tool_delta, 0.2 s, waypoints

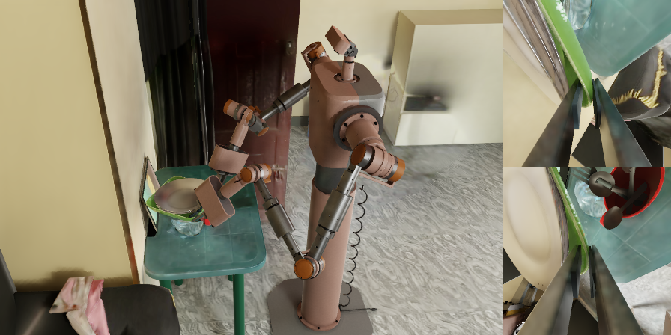R -129 1089 1458, -39 85 -36, 68 53 51, 8. L -194 1087 1291, -63 75 20, 45 57 -69, 11. Camera 1298, 0 56 83, 100 0 0

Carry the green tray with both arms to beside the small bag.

R477495528500499496492 L489544501498497498489
